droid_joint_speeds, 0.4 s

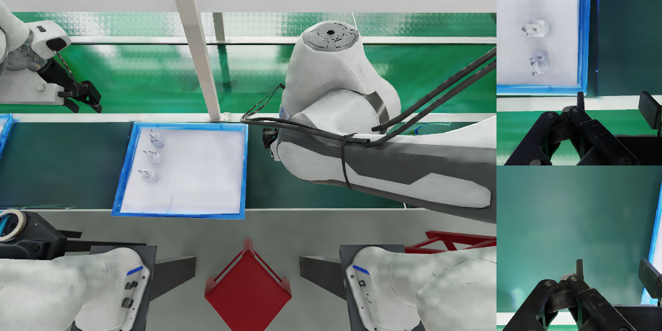R joints 19 -12 22 -148 5 136 37, 322 -105 180, 0 0 -100, 2 100 0, 61. L joints -3 -15 11 -146 3 131 5, 431 446 221, 1 0 -100, 1 100 0, 61. Camera 71 3 713, 36 -1 -93, 0 -100 0

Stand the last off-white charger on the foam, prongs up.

[0.00, 0.00, 0.00, 0.00, 0.00, 0.00, 0.00, 0.31, 0.03, 0.00, -0.03, -0.01, -0.01, 0.01, 0.03, 0.32]
